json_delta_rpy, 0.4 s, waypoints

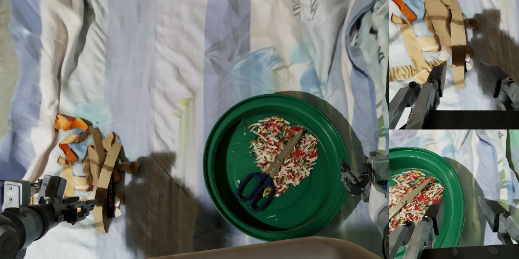R 311 -383 110, 71 0 -70, 0 -100 0, 52. L 294 237 105, 32 -39 -86, -28 -91 31, 48. Camera 103 12 1201, 29 -4 -96, -12 -99 0

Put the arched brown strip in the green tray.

{"right": {"position": {"x": 0.1, "y": 0.1, "z": 0.0}, "rotation": {"roll": -0.1, "pitch": 0.1, "yaw": 0.0}}, "left": {"position": {"x": 21.5, "y": -24.8, "z": -52.7}, "rotation": {"roll": -0.1, "pitch": -0.1, "yaw": 0.0}, "grip": 0.48}}
